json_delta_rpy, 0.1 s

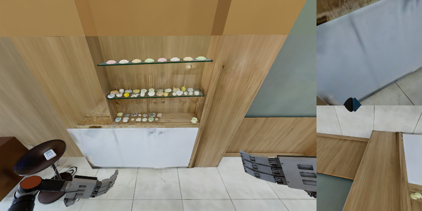R 381 -545 177, 63 -53 -57, -65 -76 -1, 140, tips -102 -33 150, -162 -199 128, -133 -217 126, -104 -235 124. L 462 429 -75, 89 27 -37, 28 -96 -4, 145, tips -105 36 147, -157 205 127, -127 221 126, -95 235 127. Base. Camera 122 1 691, 85 1 -53, 1 -100 -1

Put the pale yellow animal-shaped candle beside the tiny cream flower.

{"right": {"grip": 1.00}, "base": {"forward": 4.0, "left": 3.0, "turn_left": 0.0}}
